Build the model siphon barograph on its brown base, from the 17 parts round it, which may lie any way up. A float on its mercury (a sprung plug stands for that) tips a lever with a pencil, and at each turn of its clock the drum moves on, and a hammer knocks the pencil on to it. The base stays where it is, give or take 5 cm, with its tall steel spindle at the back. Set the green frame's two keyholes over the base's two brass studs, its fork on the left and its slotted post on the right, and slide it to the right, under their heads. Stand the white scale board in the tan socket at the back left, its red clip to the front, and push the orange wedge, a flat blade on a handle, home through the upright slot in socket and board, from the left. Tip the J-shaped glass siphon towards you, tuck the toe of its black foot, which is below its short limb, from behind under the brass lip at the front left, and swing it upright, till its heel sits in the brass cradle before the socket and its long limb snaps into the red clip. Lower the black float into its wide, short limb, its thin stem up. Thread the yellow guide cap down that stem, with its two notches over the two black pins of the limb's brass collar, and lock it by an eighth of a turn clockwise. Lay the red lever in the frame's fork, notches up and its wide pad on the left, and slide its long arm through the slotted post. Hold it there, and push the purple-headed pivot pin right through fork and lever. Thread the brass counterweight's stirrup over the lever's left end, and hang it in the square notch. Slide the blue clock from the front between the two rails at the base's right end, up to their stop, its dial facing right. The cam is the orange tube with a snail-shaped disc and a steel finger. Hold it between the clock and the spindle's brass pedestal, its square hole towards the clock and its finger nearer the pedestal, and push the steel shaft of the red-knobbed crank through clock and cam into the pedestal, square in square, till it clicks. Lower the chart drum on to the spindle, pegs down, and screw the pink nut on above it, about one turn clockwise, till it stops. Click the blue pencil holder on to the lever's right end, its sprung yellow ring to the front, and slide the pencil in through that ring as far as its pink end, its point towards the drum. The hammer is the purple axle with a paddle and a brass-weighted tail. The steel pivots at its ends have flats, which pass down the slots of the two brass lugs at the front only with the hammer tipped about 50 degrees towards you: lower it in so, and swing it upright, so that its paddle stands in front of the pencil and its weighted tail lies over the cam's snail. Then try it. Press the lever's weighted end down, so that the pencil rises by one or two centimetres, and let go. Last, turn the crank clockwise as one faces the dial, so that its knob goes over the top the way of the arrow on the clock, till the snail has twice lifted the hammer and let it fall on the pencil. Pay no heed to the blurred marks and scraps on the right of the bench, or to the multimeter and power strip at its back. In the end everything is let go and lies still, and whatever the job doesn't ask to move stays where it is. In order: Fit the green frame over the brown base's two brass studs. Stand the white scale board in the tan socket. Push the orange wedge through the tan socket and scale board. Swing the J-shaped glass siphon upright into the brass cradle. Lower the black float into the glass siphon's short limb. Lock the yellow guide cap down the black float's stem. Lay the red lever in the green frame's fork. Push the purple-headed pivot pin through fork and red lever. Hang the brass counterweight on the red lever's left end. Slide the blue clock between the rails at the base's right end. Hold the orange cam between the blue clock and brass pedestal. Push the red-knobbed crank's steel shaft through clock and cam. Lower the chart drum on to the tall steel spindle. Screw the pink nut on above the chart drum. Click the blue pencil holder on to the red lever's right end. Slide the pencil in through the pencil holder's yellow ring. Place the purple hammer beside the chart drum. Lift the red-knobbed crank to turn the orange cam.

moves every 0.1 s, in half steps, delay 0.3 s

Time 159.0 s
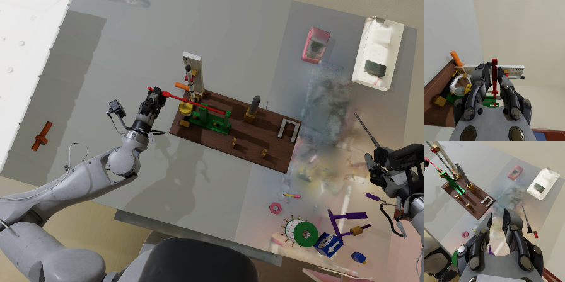C578 R600677279470553579593500536022e614667154 L458711336534503594501400503010e370693236

hold
L513498495
L528500490
L536502488
L536502488
L532500489502500498491e522534499
L528500490e520532498
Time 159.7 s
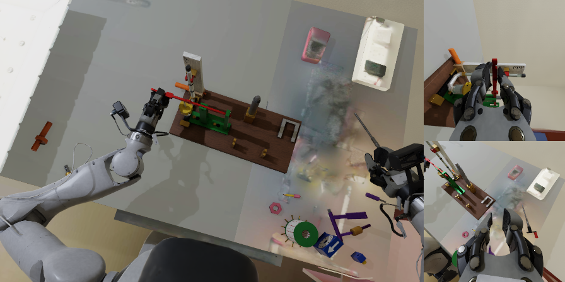C578 R600677279470553579593500536022e614667154 L462711335534503594502400503010e372695237

L519502494
L514502497
L511504495
L509504496
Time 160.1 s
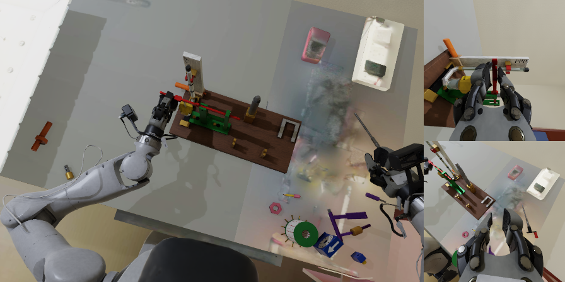C578 R600677279470553579593500536022e614667154 L468711333534502594501400502010e376701237

L508504498
L506504499
L506504499
L508504498
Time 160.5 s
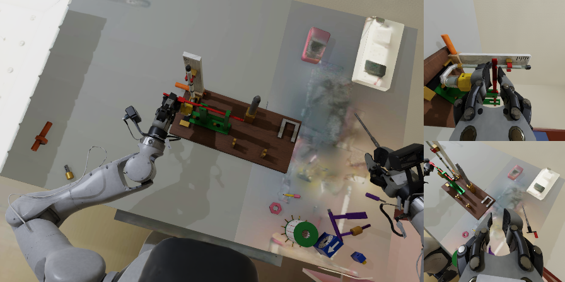C578 R600677279470553579593500536022e614667154 L470712332534502594500400502010e378703237

L506504499
hold
hold
hold
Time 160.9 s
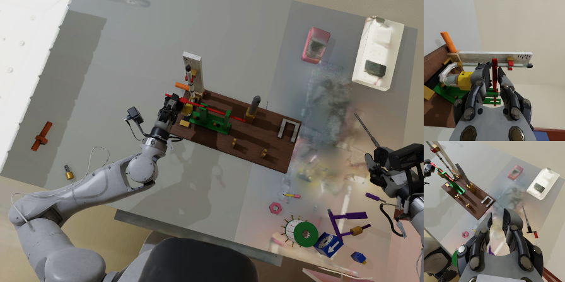C578 R600677279470553579593500536022e614667154 L472712331534502594500400502010e379704238

hold
R502524489494494493516
R504546479489486486516
R515558474484484483522
R523560474481484480514
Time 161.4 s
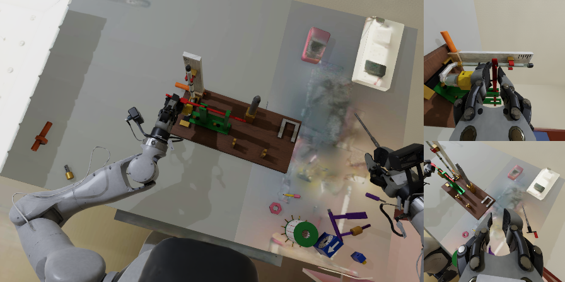C578 R600678279469553579593499537024e614667154 L472713331534502594500400502010e379704238

R526558478481484478508
R524556480481484478500
R526554480481486478500
R526554480480486476500
